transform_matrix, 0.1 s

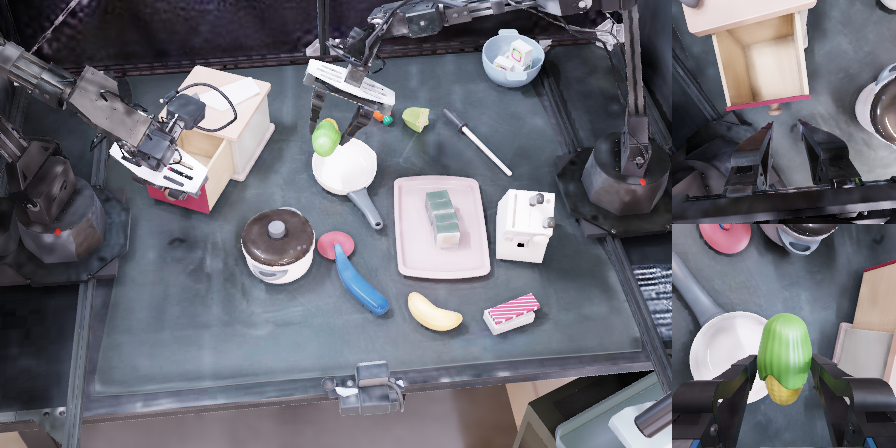R 96 25 113, -10 39 -92, 24 90 36, 44. L 13 285 97, 39 -9 -92, -52 -85 -13, 32. Camera -928 110 1093, 64 -6 -76, -10 -99 -1
right matrix: -0.965 0.240 -0.105 0.096 0.182 0.903 0.389 0.025 0.188 0.356 -0.915 0.113; gripper: 0.044
left matrix: 0.763 -0.515 0.391 0.013 -0.523 -0.847 -0.095 0.285 0.380 -0.132 -0.916 0.097; gripper: 0.032

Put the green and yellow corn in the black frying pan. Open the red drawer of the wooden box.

right matrix: -0.961 0.251 -0.116 0.115 0.190 0.906 0.378 0.013 0.200 0.341 -0.919 0.071; gripper: 0.028
left matrix: 0.650 -0.693 0.313 -0.020 -0.696 -0.708 -0.122 0.235 0.306 -0.138 -0.942 0.121; gripper: 0.054
